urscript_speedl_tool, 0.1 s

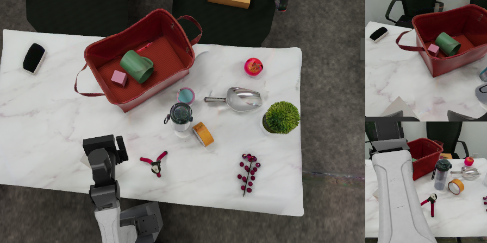R -247 1291 133, -13 62 77, 99 0 17, 73. Camera 1534, 0 99 17, 100 0 0

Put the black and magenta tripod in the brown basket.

speedl(in_tool([-0.079, 0.088, -0.068, -0.19, 0.12, 0.13]), a=5)
rq_move(2)
